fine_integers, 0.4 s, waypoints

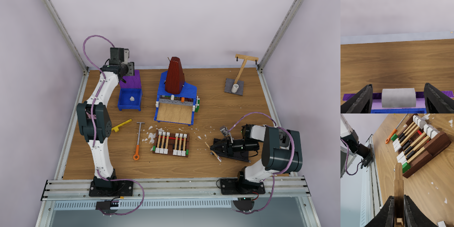R 164 -176 90, 3 95 -31, 67 -25 -70, 9. L 582 254 193, 73 -3 -68, -4 -100 0, 53. Camera -146 26 968, 50 0 -87, -1 -100 -1
16355,-17556,9031,-18024,-6651,-5248,932,58153,25364,19294,28654,-548,12477,5310

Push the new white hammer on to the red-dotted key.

16334,-17556,9015,-18029,-6656,-5228,0,54757,25587,21707,28767,-533,12360,5378
